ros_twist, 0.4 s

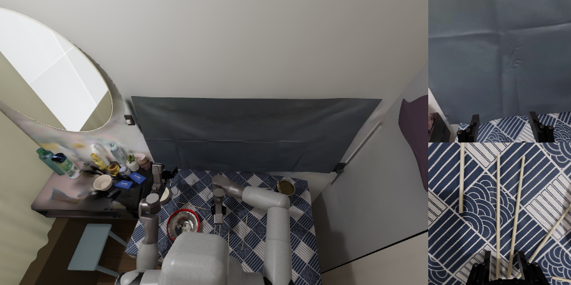R 390 -39 18, -20 1 -98, 2 100 1, 39. L 576 245 244, 96 -11 -26, -11 -99 -1, 70. Camera -54 -62 1183, 66 4 -75, 3 -100 -3

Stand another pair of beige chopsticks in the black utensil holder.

right_twist: {linear: {x: -0.002, y: 0.003, z: -0.015}, angular: {x: 0.00, y: 0.00, z: 0.00}}
right_gripper: {position: 0.040}
left_twist: {linear: {x: 0.000, y: 0.000, z: 0.000}, angular: {x: 0.00, y: 0.00, z: 0.00}}
left_gripper: {position: 0.070}
